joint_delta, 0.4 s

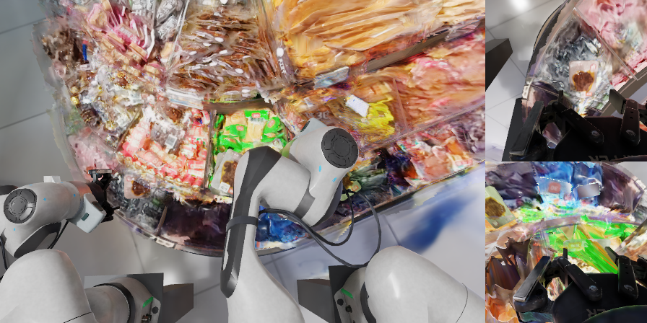R joints -40 -73 92 -162 103 112 -37, 322 -87 958, 18 21 -96, -19 97 17, 65. L joints -67 -63 133 -156 120 152 48, 302 366 814, 25 -23 -94, 97 0 26, 78. Camera 78 9 1852, 28 -1 -96, -4 -100 0

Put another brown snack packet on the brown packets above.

R521494447492446479518499 L500500500500500500500499
